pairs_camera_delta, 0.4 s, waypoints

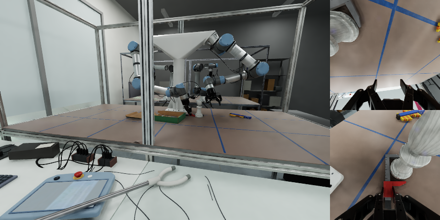R 252 40 1424, 36 89 28, 26 19 -95, 26. L 452 -39 1253, 11 86 -50, 99 -15 -4, 75. Camera 341, 0 -98 -20

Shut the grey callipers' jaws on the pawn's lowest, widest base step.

R: position x=+2 y=+0 z=+1 rotation rx=+0.0 ry=+0.0 rz=-0.1 grip=-26 | L: position x=-1 y=+0 z=+3 rotation rx=+0.7 ry=+1.2 rz=+0.1 grip=-1
